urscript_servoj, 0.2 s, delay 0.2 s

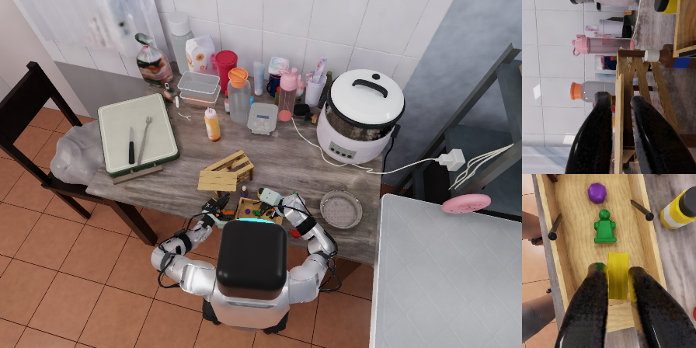R joints -51 -33 39 0 1 68 59, 320 -47 73, 21 47 -86, 92 -38 1, 16. L joints -30 49 -67 15 30 5 40, 353 119 98, 86 -51 0, 0 0 -100, 16. Camera -176 -20 1191, 51 1 -86, 6 -100 2
servoj([-0.8866, -0.5748, 0.6762, -0.0039, 0.0174, 1.1795, 1.0259]) # right
rq_move(201) # right
servoj([-0.5211, 0.8632, -1.1658, 0.2630, 0.5230, 0.0802, 0.6939]) # left
rq_move(203) # left

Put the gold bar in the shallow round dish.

servoj([-0.8906, -0.5797, 0.6626, 0.0010, 0.0309, 1.1714, 1.0383]) # right
rq_move(235) # right
rq_move(200) # left
